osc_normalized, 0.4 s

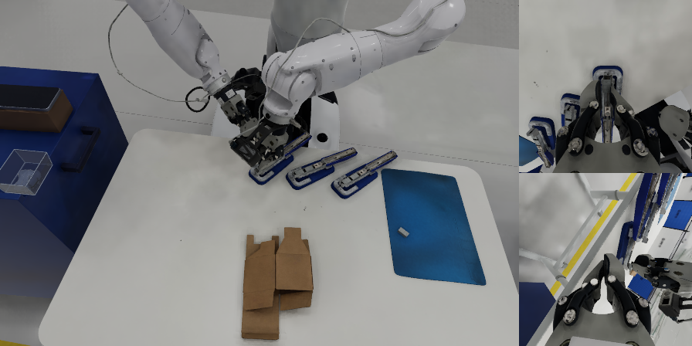R 274 -143 31, 48 61 -63, 38 50 78, 0. L 399 -100 49, 21 -19 -96, -68 -73 -1, 10. Camera 926 -90 729, -59 -2 -81, -7 100 3

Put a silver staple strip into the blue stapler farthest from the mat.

[0.000, 0.000, 0.000, 0.000, 0.000, 0.000, 1.00, 0.005, 0.000, 0.014, 0.000, 0.000, 0.000, 1.00]
